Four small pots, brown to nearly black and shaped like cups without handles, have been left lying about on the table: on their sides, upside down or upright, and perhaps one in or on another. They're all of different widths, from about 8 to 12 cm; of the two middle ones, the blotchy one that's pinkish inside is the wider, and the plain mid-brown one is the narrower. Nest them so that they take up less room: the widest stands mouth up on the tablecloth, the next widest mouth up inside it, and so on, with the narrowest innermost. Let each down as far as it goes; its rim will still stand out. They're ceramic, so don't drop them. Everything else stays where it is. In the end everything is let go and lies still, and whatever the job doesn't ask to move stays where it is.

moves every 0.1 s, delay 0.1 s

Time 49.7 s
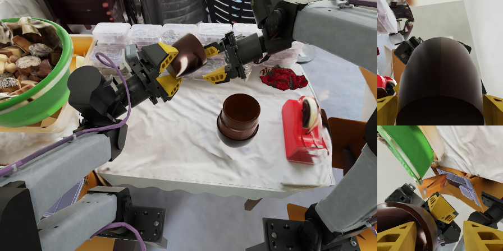C556 R505583346409541500537581454037 L492573340583486555494402484071

R500492498504500500500
R501497501
R501501502
R501501502
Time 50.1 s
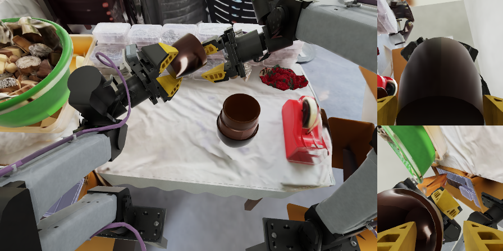C556 R504580345409542502537583458037 L492573340583486555494402484071

hold
hold
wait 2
R500501501500500500463
R500501501500500500463
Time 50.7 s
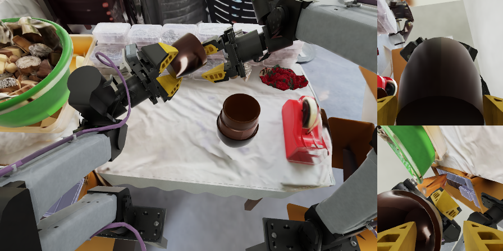C556 R504580345409542502537583458017 L492573340583486554494402483071

R500501501500500500483
R500502501499500500492
R500501500499500500491
R499501500499500500491
R499501500
R500501500
R500501501
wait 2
L499499500500499499518
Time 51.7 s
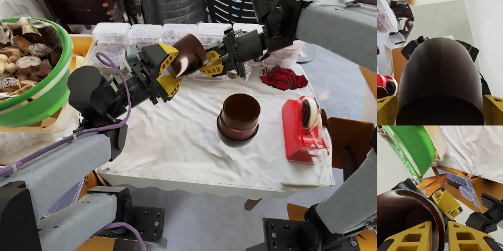C556 R504580345409541502537583458010 L492573340583486554494402484071

L499499500500499499518
L499499500500499499517
L500503500
L500503500
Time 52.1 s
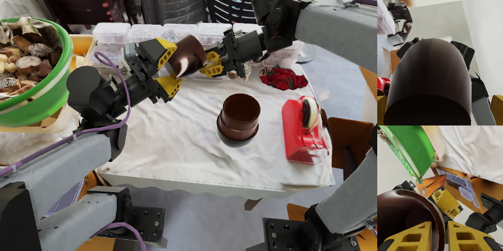C556 R504581346409542502537582457010 L492572340582484555493402482088

L500503500
L500503500
R505498502 L496504496
R509497505501500500491 L491505493
R516497506503499496491 L483504490498501502500
R524499508506500492491 L477505488497502503500
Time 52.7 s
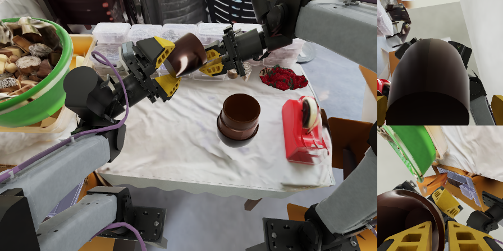C556 R504579346409541500537583458010 L490570339581483556493402480088

R529501505510501486491 L473505488496504505500
R531502499512500482491 L473505489494506507500
R528498493515498480491 L475505493492508509500
R527494492517497478491 L477501495491509509500
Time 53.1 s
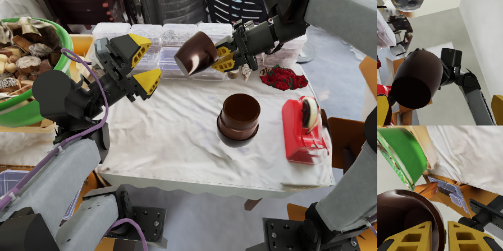C556 R512580349415553505547580462010 L479566337579484559499403475088

R528493491518498477491 L489505495490510507500
R529491490519498477491 L497514496488509503500
R530487488520498477491 L503521498487508500500
R529482488521498477491 L503521499488506499500
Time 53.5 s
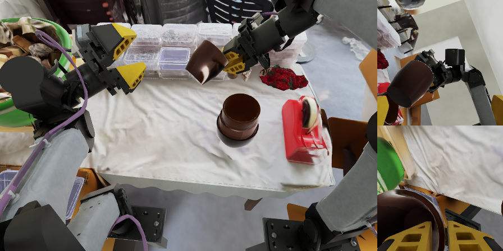C556 R519582347429570511565570472009 L474562336582489557506404473088

R528481489522498477491 L501519501489505498500
R527483489522498477492 L501518502489504498500
R525486489522497476491 L500516502490503498500
R523490488521497476491 L500512501493502498500
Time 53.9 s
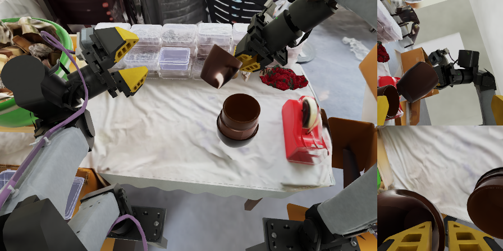C556 R528579345449582525582556485009 L474564336584492554505402479088

R523495488520498476491 L500509501495501499500
R524498490519499475492 L499506501497500499500
R524498494521499475492 L499504500
R523496497522499477492 L499502500
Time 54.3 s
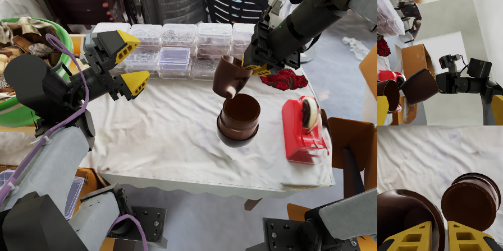C556 R533580340466588533592539493009 L475566336585494553503402483088

R518494501519499483492
R516492503518500485492
R513492505517500487492
R512493503516500488492
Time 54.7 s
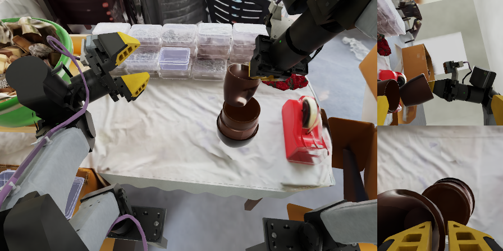C556 R537582338481589542598522498009 L474567336584494553503401484088

R511492502515500489492
R511491503516500490492
R510491504516500490492
R510492504515500491492
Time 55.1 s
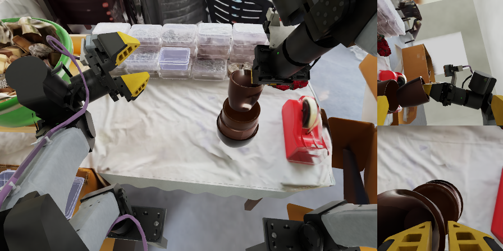C556 R539584336490587548599510501009 L474567336584494553503402483088

R507489505514501494492
R506487506512501496492
R504486507511501498492
R503486507510501499492
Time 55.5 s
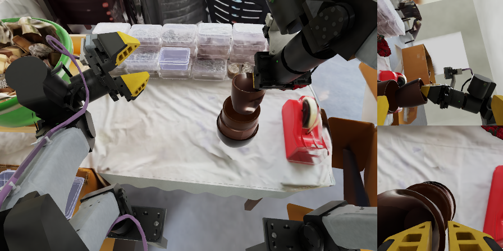C556 R541585336494586551600505502009 L474567336584493553503402482088

R503487506509501499492
R502487505509501499492
R502489504508500500492
R501492503505500500492
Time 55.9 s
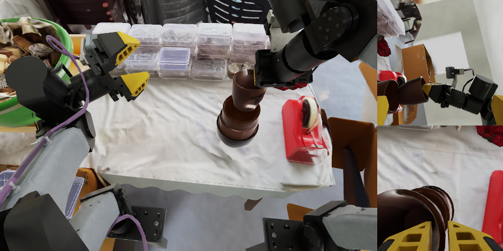C556 R541583336495583555600505502009 L474567336584493553503402482088

R501496503
R500500502
hold
hold
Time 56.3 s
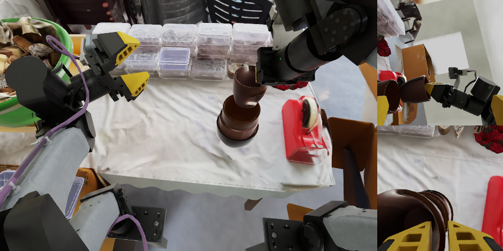C556 R541581337495581558600505502009 L474567336584493553503402483088

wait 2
R497505503501501499492
R494508505503501499492
R494517504503501499492
R497523502
R500526502502502501492
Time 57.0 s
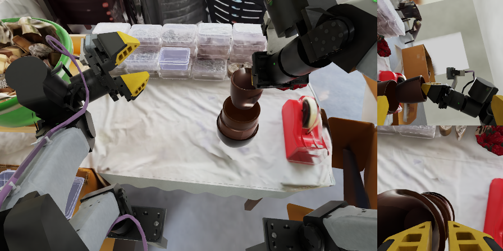C556 R540585337496581559600502503009 L474567336584493553503402482088

R500523502503502502492
R500520503504502503492
R499515503505502503492
R499511504505502503492
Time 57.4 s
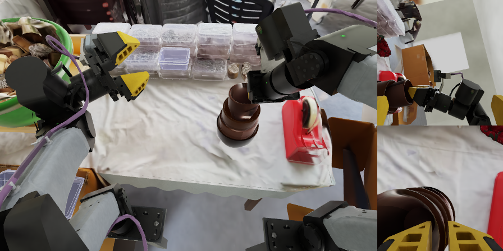C556 R540597337497582558600501503009 L474567336584493553503402482088

R500508503504502503492
R500505502503501503492
R500504501502501502492
R500504500
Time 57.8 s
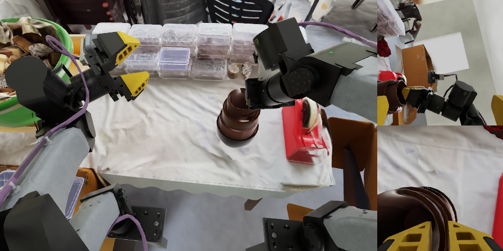C556 R540600337497581558600501503009 L474567336584493553503402482088

R500505500
R501506500
R501506500501501501492
R501502500
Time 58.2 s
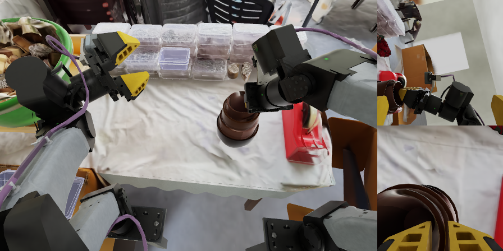C556 R540603337497581558600502503009 L474567336584493553503402482088

hold
hold
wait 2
R501500500501501501528
R501500500500501501528
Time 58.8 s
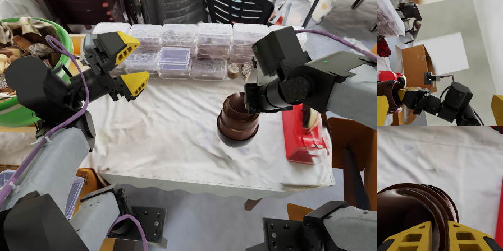C556 R540603337496581559600502503012 L474567336584493553503402482088

R501501499500501501521
R502505496497501499500
R502507494496500499500
R503507494496500498500
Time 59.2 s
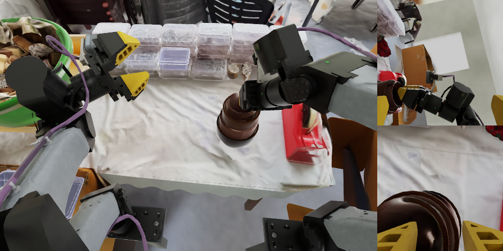C556 R539601339495579562600504503036 L474567336584493553503402482088

R503500495496500498500
R502493496497500498500
R501481498
R499469502
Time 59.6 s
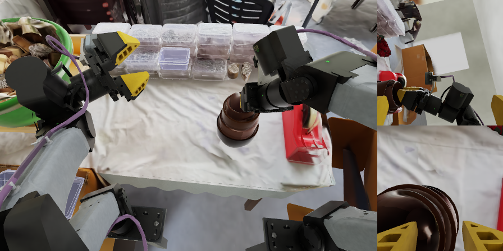C556 R540601337496581559600503503036 L474567336584493553503402482088

R501461499
R503460493
R507464483497500499540
R509465476497500499540
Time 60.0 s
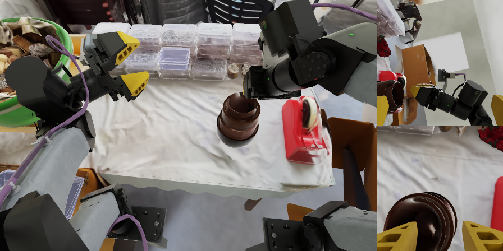C556 R540590337496579561600504502045 L474567336584493553503402482088

R510470471497500499539
R510473469498500499519
R507484477498499499510
R504492486
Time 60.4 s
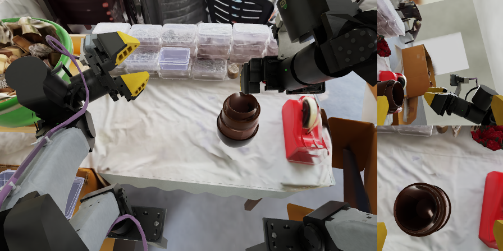C556 R543581330496579561600504502092 L474567336584493553503402482088

R501497494
R499497498
R499496500
R498495500
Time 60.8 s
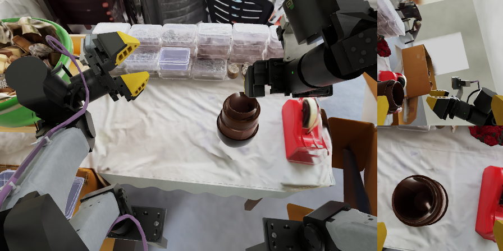C556 R544580328496581559600503502092 L474567336584493553503402483088

R498496501
R498498501
hold
hold
